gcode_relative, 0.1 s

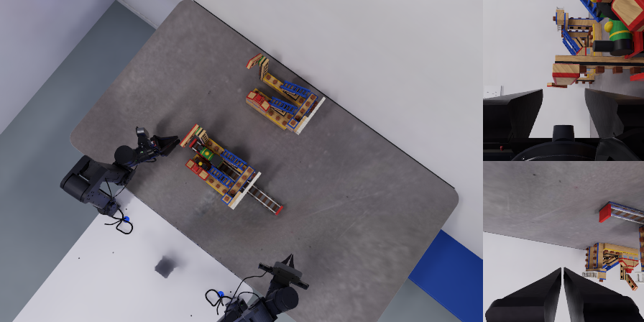R 272 -330 183, 81 13 -57, -24 96 -12, 2. L 352 236 145, 87 -49 0, -1 -2 -100, 48. Camera 296 -116 1526, 10 9 -99, 61 -79 -1

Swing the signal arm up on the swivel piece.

T1 G91 G1 X0.0 Y0.0 Z0.0 A0.0 B0.0 C0.0 S1.1
T2 G91 G1 X6.1 Y-4.8 Z-0.5 A0.1 B-0.5 C-0.5 S48.2
